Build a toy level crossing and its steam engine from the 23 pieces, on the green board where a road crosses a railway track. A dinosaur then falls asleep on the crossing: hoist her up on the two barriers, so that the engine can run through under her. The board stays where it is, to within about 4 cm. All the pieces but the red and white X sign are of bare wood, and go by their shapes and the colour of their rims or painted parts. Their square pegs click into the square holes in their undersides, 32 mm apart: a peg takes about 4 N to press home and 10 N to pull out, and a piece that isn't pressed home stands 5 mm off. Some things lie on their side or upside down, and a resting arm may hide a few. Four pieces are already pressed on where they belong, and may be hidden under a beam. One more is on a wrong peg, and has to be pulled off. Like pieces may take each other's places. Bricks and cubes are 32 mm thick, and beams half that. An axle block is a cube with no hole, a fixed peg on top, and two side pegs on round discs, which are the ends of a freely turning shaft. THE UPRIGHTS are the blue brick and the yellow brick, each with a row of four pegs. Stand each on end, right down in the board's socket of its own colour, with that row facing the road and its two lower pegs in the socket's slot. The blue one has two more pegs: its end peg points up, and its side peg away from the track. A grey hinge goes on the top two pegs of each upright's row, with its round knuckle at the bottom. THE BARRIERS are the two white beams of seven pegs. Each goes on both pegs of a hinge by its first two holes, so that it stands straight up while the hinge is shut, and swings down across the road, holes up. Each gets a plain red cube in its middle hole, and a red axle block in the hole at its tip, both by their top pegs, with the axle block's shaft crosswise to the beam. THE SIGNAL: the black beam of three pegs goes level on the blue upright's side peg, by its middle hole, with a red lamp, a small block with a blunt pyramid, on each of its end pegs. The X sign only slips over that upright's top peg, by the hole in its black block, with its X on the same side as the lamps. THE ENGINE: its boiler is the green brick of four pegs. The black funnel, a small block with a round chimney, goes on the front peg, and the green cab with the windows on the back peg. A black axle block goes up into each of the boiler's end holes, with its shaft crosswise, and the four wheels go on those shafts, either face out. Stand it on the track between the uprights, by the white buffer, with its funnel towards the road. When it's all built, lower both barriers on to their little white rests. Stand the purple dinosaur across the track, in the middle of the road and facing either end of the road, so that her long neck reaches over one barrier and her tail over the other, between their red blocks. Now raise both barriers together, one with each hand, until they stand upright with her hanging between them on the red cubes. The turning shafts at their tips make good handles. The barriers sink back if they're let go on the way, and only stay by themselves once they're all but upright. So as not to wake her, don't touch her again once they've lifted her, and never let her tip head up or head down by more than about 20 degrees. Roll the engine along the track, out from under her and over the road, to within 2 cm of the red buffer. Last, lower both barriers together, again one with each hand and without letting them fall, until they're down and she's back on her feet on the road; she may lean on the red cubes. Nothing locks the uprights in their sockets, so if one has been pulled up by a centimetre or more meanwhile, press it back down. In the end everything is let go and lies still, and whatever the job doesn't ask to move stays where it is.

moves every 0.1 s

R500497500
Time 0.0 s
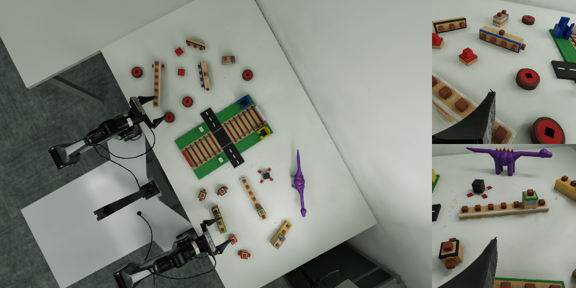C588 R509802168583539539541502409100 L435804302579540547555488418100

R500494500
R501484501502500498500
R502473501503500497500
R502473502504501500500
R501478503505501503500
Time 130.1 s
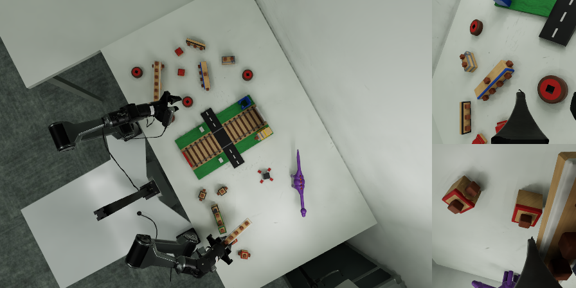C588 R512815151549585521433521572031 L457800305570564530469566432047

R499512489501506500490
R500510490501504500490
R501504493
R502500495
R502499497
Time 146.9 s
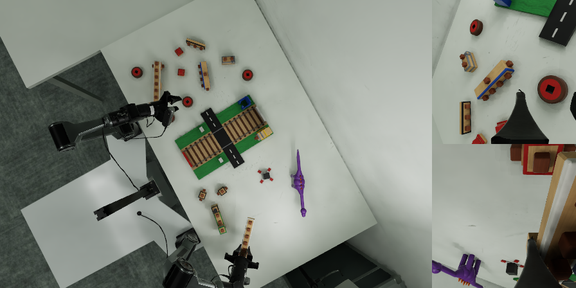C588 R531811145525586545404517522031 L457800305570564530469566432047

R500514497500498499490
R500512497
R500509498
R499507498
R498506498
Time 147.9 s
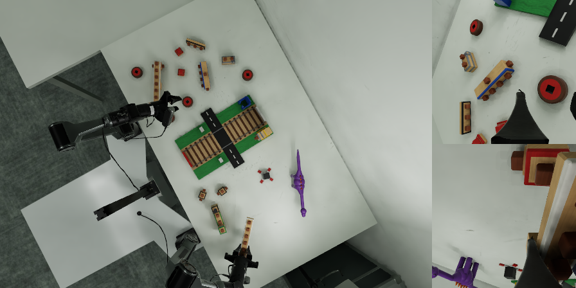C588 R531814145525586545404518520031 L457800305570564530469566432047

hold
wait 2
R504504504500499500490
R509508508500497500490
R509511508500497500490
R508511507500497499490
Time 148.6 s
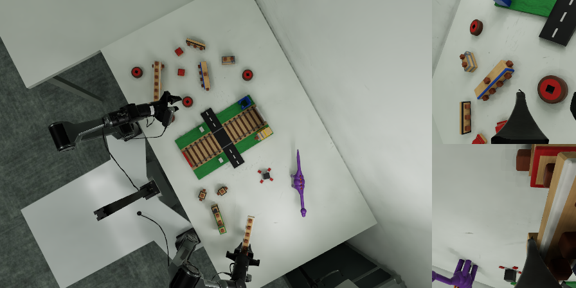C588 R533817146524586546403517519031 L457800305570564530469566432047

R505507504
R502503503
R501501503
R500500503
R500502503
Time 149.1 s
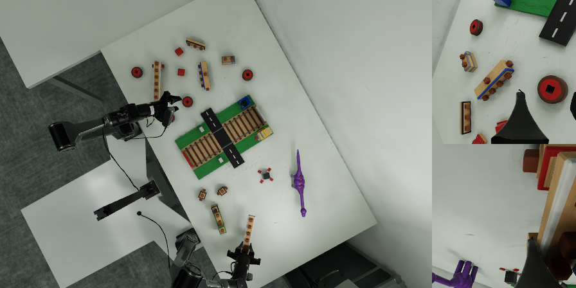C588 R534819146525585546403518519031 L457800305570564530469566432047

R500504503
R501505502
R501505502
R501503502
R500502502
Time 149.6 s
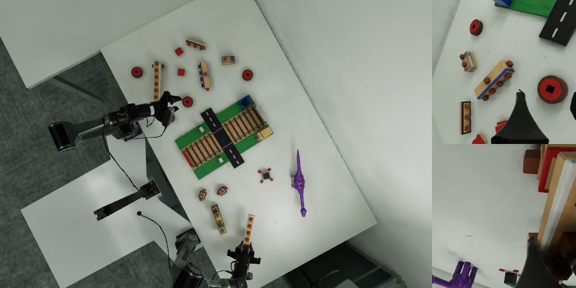C588 R535820147525585546403518518031 L457800305570564530469566432047

R501502503
R502502503
R503502504
R504502504
R504502505
R505502505
R504503504
R503503503
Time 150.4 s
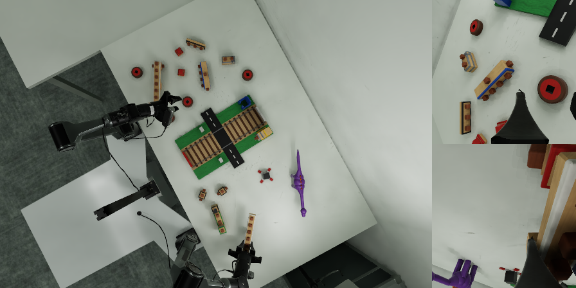C588 R536819148525585546403519517031 L457800305570564530469566432047

R501505502499501503490
R500506501498500505490
R500507501497500506490
R499508500497500506490
R498508500497500506490
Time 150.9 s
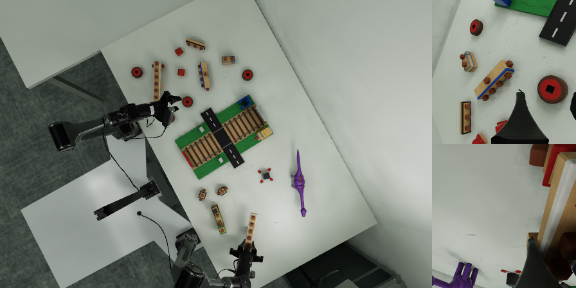C588 R537819149523587544403516518031 L457800305570564530469566432047

R497508499496500507490
R496509500496499507490
R496509500496499507490
R496509500497499507490
R496509500497499508490
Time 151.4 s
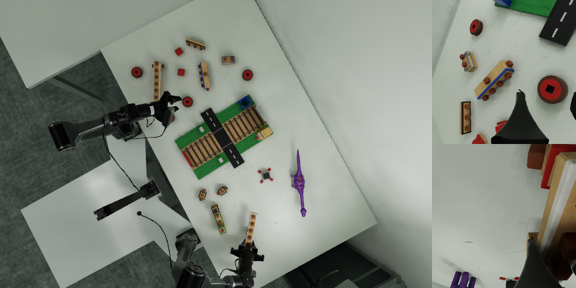C588 R537820148518590541402511518031 L457800305570564530469566432047

R495509500496499508490
R495510500496499508490
R495510500496499508490
R495510500496498508490
R495511500496498508490
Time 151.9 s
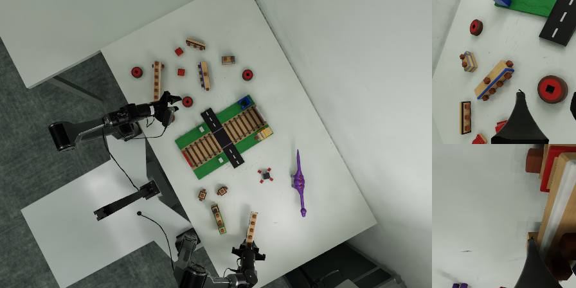C588 R537821148513592536402506519031 L457800305570564530469566432047

R494511501496498509490
R494510501497498507490
R494509501498498506490
R495508500499498504490
R497507501499498503490
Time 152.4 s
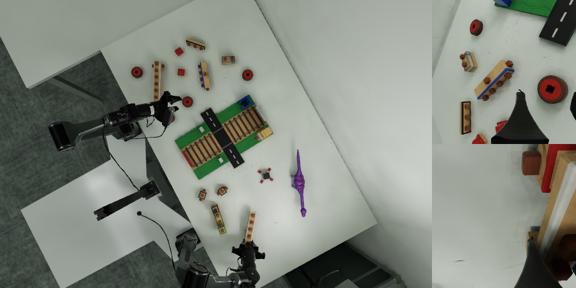C588 R536823148507594534402500518031 L457800305570564530469566432047

R498505501
R498503500
R498503500
R499503499
R499502500
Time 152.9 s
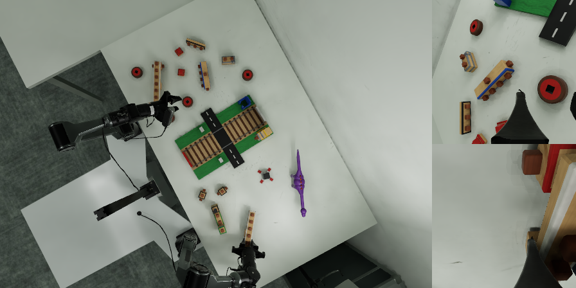C588 R536823149505594533401500517031 L457800305570564530469566432047

R499502500
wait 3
R499505500
R498509501
R497511501500500502490
R496513500
R496512500498500502490
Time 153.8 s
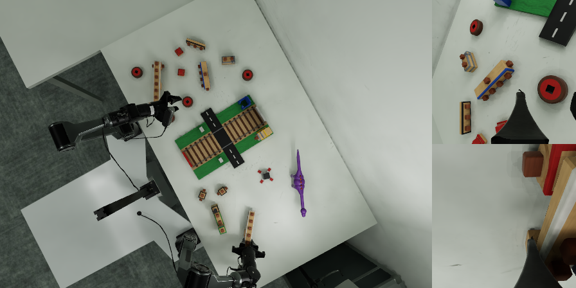C588 R536824149505594533401499517031 L457800305570564530469566432047

R496512500496500502490
R496512500495500502490
R497514500494500502490
R497512500496500502490
R497511499
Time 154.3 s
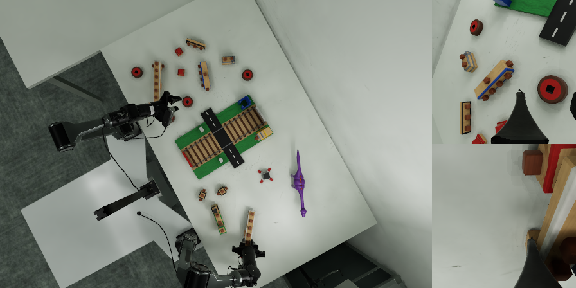C588 R536824149504595531401499516031 L457800305570564530469566432047

R498509499501500501490
R497509500503500501490
R497508500504500500490
R496507500505501500490
R496506500505500501490
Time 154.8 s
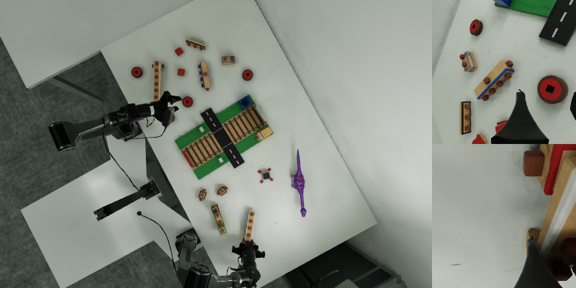C588 R536824149505594534401500516031 L457800305570564530469566432047

R496505500506500501490
R496506501505500501490
R496506501504500501490
R496507500501500502490
R496508501499500502490
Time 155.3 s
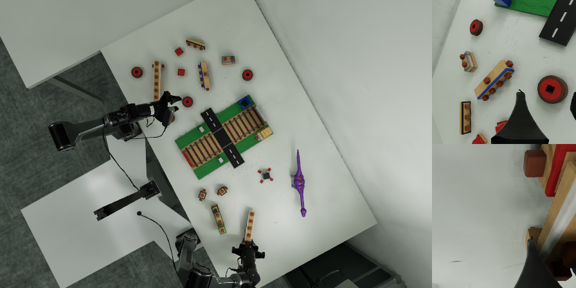C588 R536824149505592538401499516031 L457800305570564530469566432047

R496509501497500502490
R496510500495501502490
R496510500495501502490
R496510500496501502490
R497510499497500502490
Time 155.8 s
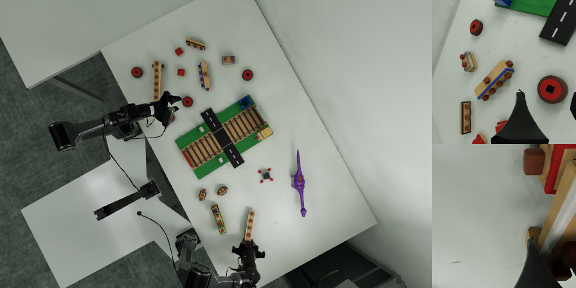C588 R536824149505593536401499516031 L457800305570564530469566432047

R497510499498500502490
R496510499
R496510500
R496510500
R496510499498500502490
R496510499
R496510500
R496510500
R496510499
R496510499
R497506500
R498501500498500501490
R499497499
R500494499498500500490
R499495499
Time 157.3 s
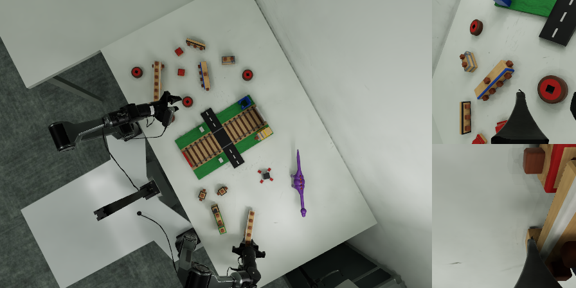C588 R536824149504594535401499516031 L457800305570564530469566432047

R500495498
R500495498
R500496498
R500496498
R500495498
R500496498
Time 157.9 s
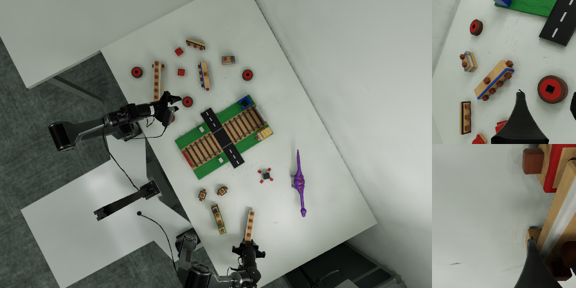C588 R536824149504594534401499516031 L457800305570564530469566432047

R500496499
R501496500
R501497501
R501498501
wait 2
R501501501
R501503501
R500506500
R499509501
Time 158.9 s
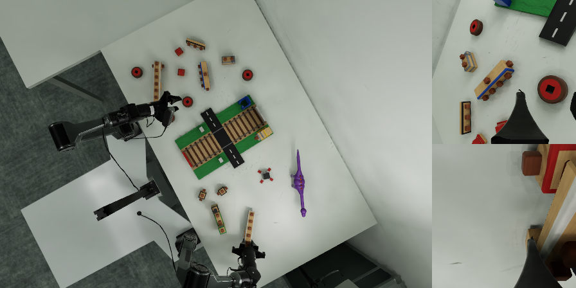C588 R535823148505594533401499516031 L457800305570564530469566432047

R499512501
R498513501501500501490
R498513501
R497513501501501504490
R496514501501501506490
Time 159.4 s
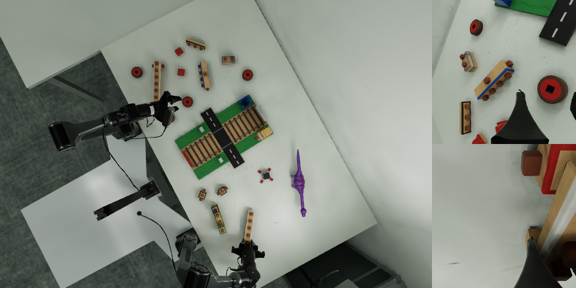C588 R535824149504594534401499515031 L457800305570564530469566432047

R496513501501501508490
R496513501501501509490
R496513501501501507490
R496513500500501505490
R496513500499501502490
